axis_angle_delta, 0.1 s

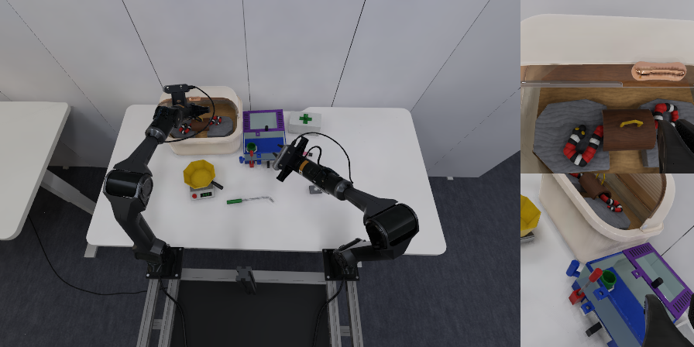R 342 -89 241, 70 59 -41, 71 -52 47, 26. L 510 228 264, 71 -8 -70, 0 -99 12, 5. Camera -175 -42 1079, 45 2 -89, 1 -100 -2

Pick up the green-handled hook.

right rotation: 0.00 -0.71 0.70 0.1; gripper: 2.7
left rotation: 0.44 0.90 -0.04 0.1; gripper: 0.3
